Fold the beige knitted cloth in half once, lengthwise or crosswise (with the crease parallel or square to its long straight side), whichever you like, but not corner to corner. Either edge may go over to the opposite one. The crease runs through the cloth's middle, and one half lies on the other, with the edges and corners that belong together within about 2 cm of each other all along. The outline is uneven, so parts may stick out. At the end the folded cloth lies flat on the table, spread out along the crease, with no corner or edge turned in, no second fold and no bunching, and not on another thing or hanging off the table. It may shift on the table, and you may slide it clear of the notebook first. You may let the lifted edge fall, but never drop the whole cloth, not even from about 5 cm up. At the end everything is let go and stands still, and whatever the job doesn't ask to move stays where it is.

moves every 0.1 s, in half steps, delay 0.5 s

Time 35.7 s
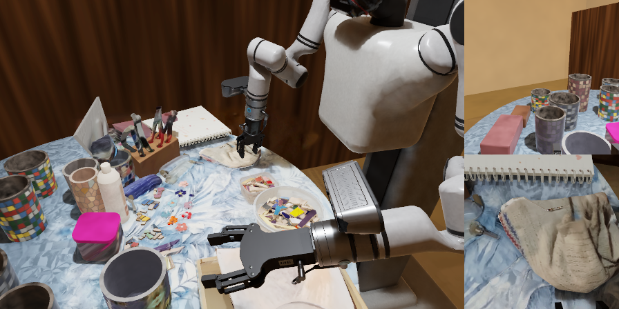C534 R514638452492598516588500548042e548581478 L490593318404528508507498600062e603584351

R504520514e488488547
R500516515
R498518507
R502518506
R501514504501498502500e483486528
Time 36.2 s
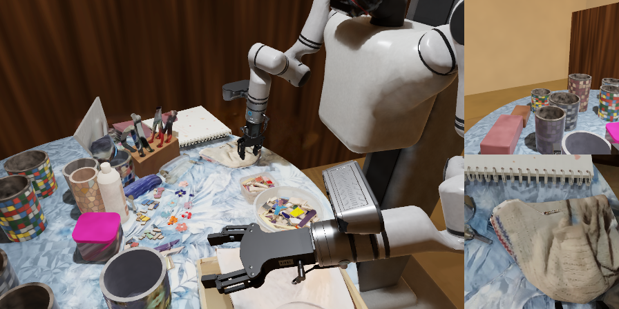C534 R515644456492599515587500549042e550581482 L490593318404528508507498600062e603584351

R501514502e474482532
R495512505
R497510503
R498508501
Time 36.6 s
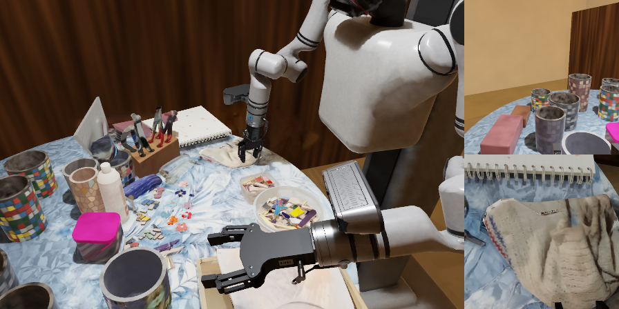C534 R515647458491598515587500550042e549580488 L490593318404528508507498600062e603584351

R500508500e479486516
R500506500500500500460e474482518
R499502502499498498460
R496500501500500500470
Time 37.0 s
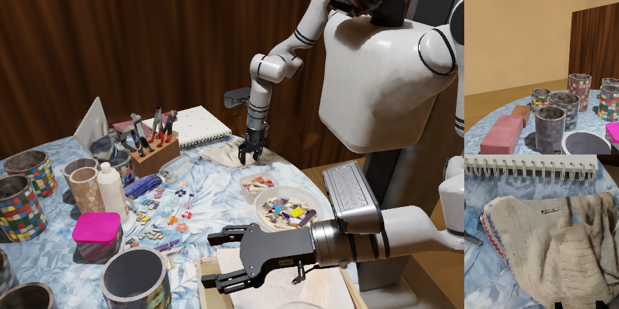C534 R515650459491598515586500550042e545577492 L490593318404528508507498600062e603584351

R498500501500500500478
R498500501500500500478
R500502500500500500478
hold
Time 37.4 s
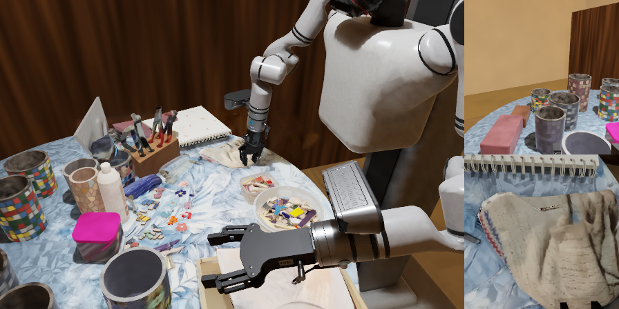C534 R515651459491598515586500550023e544576493 L490593318404528508507498600062e603584351

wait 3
R505482496496502499490
R509464494493502496490
R508452498492502494490
R505448503493500496490
R495446514490498494490
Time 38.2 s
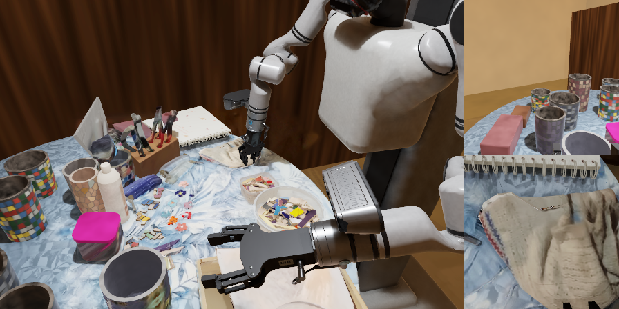C534 R515651459491598515586500550023e543576494 L490593318404528508507498600062e603584351

R490446524490498492490e477466544
R481450536488500493490e481456559
R476454542485500492490
R472466551485500492490
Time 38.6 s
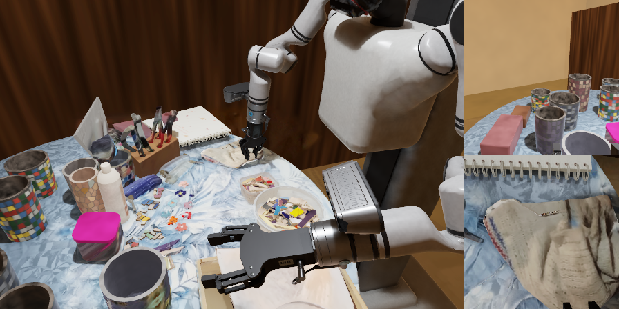C534 R517641458495600508587500549023e541573497 L490593318404528508507498600062e603584351

R472474555485500492490
R472488555480498489490
R471498554477496485490e511462547
R474510551477496484490e503468532
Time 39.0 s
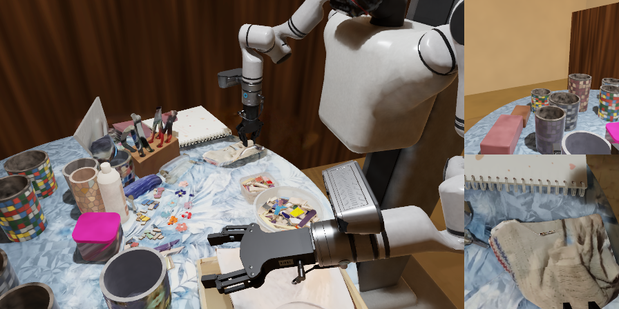C534 R513631464501600498586500551023e540567506 L490593318404528508507498600062e603584351

R473516547477492485490
R478526539477490485490
R475532532480492487490
R483518515490496492490
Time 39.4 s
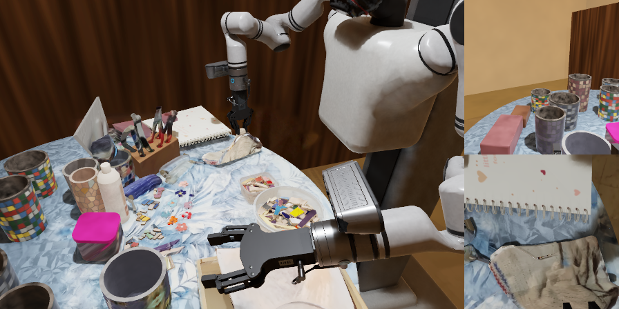C534 R508630475511598483584500554023e540560514 L490593318404528508507498600062e603584351

R486516510495496497490
R487522514493492498490
R490526515495494497490
R489516507
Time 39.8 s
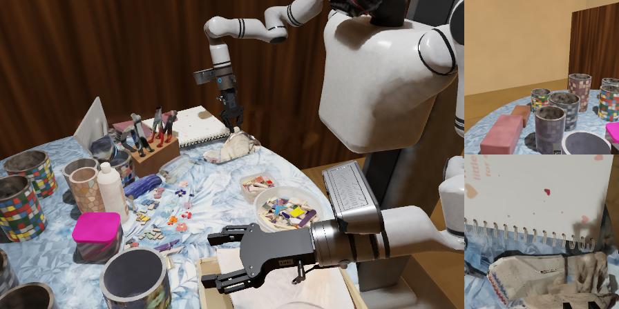C534 R504635483522593471580500560023e538557516 L490593318404528508507498600062e603584351

R493512504498496499490
R495512504
R494512502
R494512502500498500490
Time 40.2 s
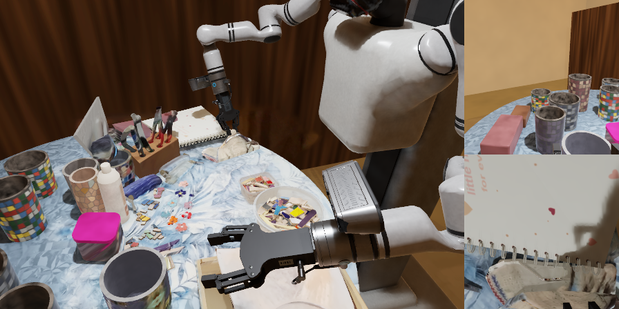C534 R502640486525592469578500563023e533555513 L490593318404528508507498600062e603584351

R495514504499496498490
R495514504
R496508499
R497504497
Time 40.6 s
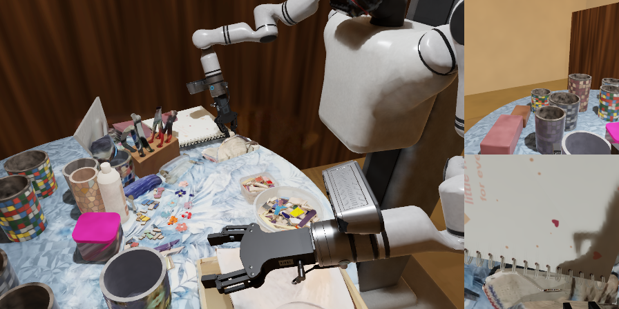C534 R501642487526591468577500564023e529554510 L490593318404528508507498600062e603584351

hold
hold
hold
hold
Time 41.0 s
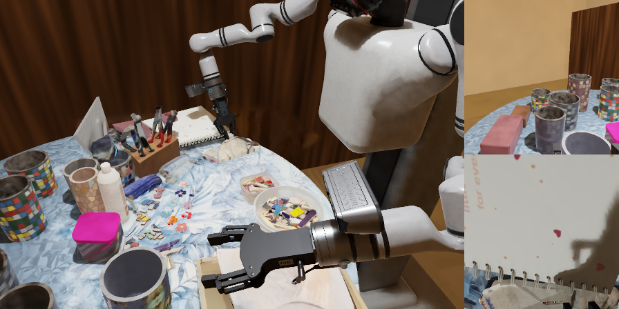C534 R500645489528591468576499565023e526554507 L490593318404528508507498600062e603584351

R496500501498498501534
R493500506498498501534
R489492511504500505528
R486484516508500508509
R491472527516500514500
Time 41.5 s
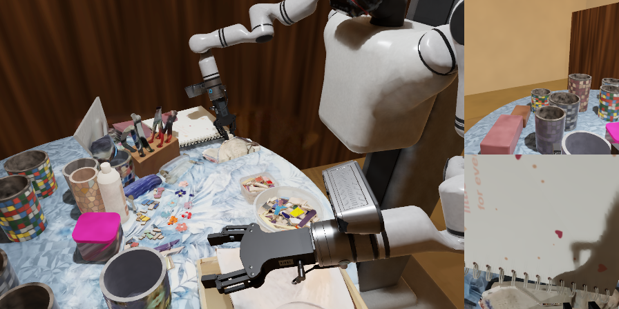C534 R500645488528591468576500565023e526553507 L490593318404528508507498600062e603584351

R490460532524502518500
R501442525526504520500
R504426515527506522500
R519416486524504520500
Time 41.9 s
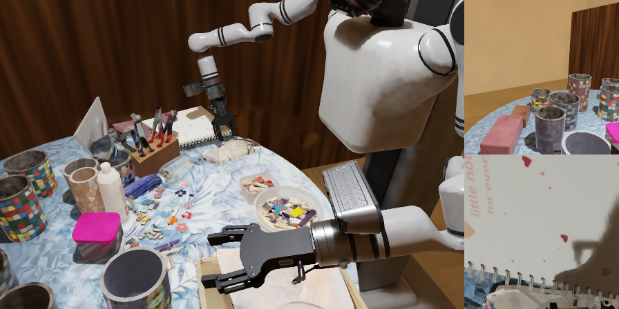C534 R497643490523593472575501566054e529553510 L490593318404528508507498600062e603584351

R532414466524506518500
R539426446518504514500
R540438441515502510500
R523466463507498504500
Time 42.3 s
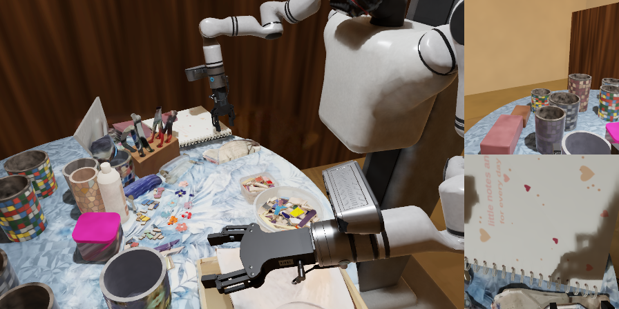C534 R496632492510599486577501563054e536553517 L490593318404528508507498600062e603584351

R507490488
hold
hold
hold
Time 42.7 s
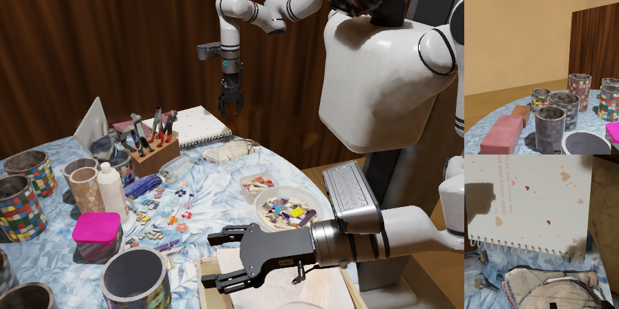C534 R503617482499600500581501559054e537551520 L490593318404528508507498600062e603584351

hold
hold
hold
hold
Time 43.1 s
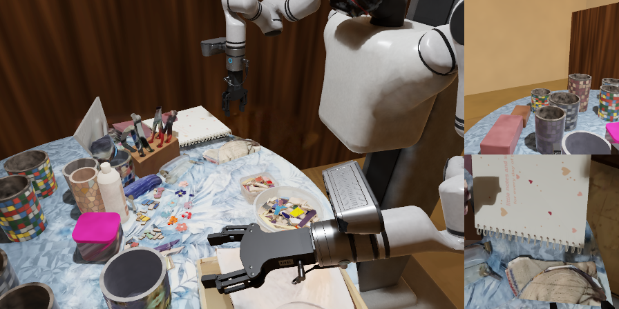C534 R504615480498600501580501561054e535551518 L490593318404528508507498600062e603584351

hold
hold
hold
hold
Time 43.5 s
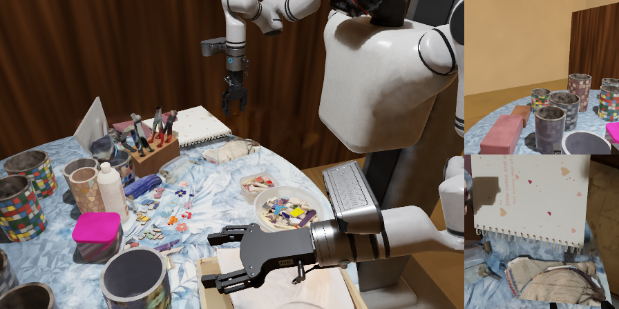C534 R504615481499600501580501561054e535551518 L490593318404528508507498600062e603584351

hold
hold
hold
hold
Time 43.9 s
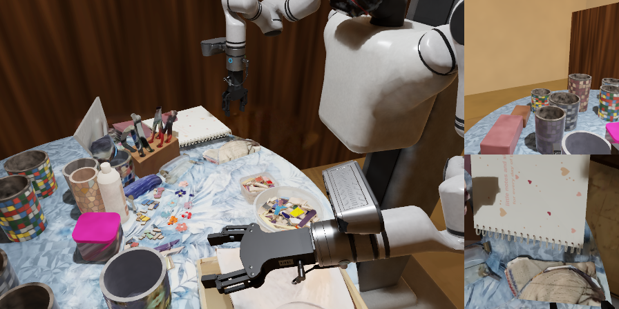C534 R504615481499600501580501561054e535551518 L490593318404528508507498600062e603584351

done
